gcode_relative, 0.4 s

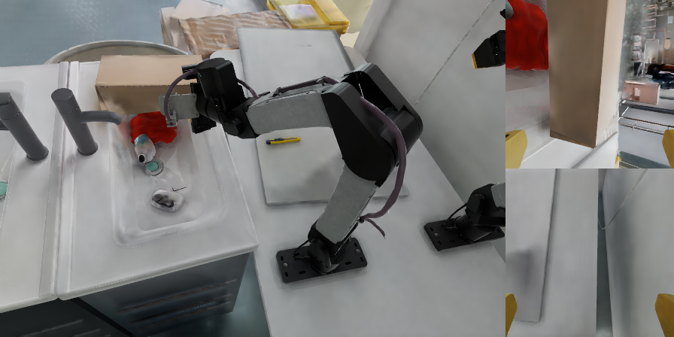R 275 -240 310, 45 1 -89, 1 -100 -1, 94. L 407 433 154, 82 35 -45, 47 5 88, 94. Camera -171 467 663, 55 -22 -81, -22 -97 11

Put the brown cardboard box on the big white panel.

T1 G91 G1 X0.0 Y0.0 Z0.0 A0.0 B0.0 C0.0 S94.0
T2 G91 G1 X10.4 Y2.7 Z-2.7 A0.0 B-1.4 C0.7 S94.0
